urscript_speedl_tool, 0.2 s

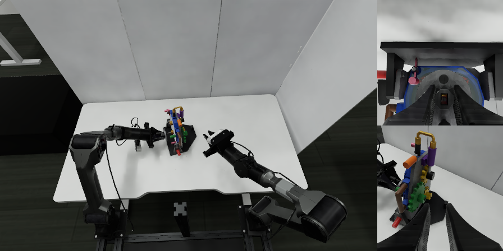R 64 730 440, -53 33 78, 79 -12 59, 17. L -161 896 538, 81 54 24, -29 0 96, 20. Camera 970, -2 83 56, 100 2 0

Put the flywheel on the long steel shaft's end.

speedl(in_tool([0.000, 0.000, 0.000, 0.00, 0.00, 0.00]), a=5) # right
rq_move(211) # right
speedl(in_tool([0.000, 0.000, 0.000, 0.00, -0.02, 0.01]), a=5) # left
rq_move(255) # left
